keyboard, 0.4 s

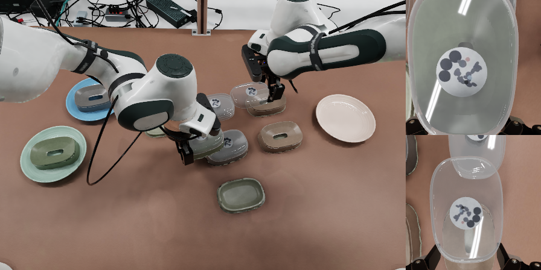R 222 727 604, -1 100 1, -23 -1 97, 79. L -57 735 382, -1 100 0, 37 1 -93, 82. Camera 802, 1 86 51, 100 -1 0

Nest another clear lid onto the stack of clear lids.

R> a53 s6 x9 L> a54 f14 s8 e4 x11
